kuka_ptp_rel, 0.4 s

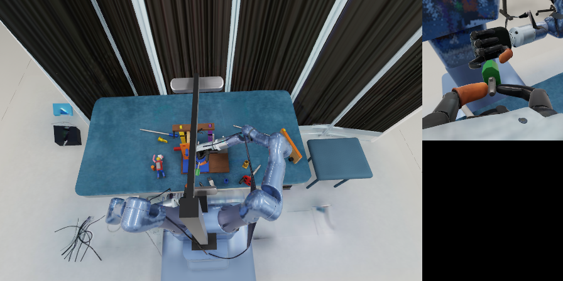R joints 68 -80 21 -64 13 -49 -59, 285 22 186, -87 27 -40, 35 93 -14, 9, tips 4 104 103, -8 115 131, -13 79 74, -29 85 66, -47 88 59. L joints -15 -112 -2 -53 158 83 120, 202 45 150, 95 -23 22, -22 -97 -7, 37, tips -1 99 117, 14 134 135, 23 76 91, 36 82 75, 55 87 71. Camera -157 -29 1265, 47 -2 -88, -5 -100 -1

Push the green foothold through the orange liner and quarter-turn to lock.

R: PTP_REL {A1 1.57, A2 -5.50, A3 -1.70, A4 11.31, A5 -0.02, A6 -8.68, A7 3.97}
R: GRIP(0.0)
L: PTP_REL {A1 -2.54, A2 -0.74, A3 1.18, A4 1.25, A5 -2.60, A6 0.86, A7 1.02}
L: GRIP(44.7)
